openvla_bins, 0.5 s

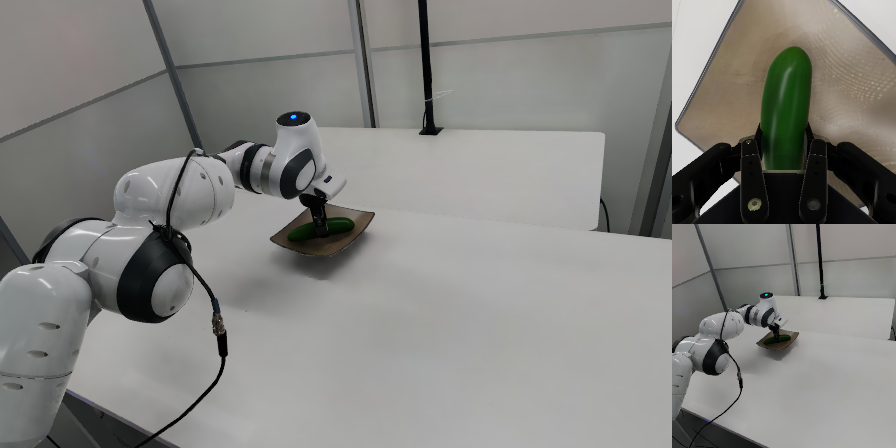R -34 10 1154, 15 65 75, 14 74 -66, 43. Camera 677, -18 -83 -53

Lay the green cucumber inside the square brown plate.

128 127 129 128 128 128 166
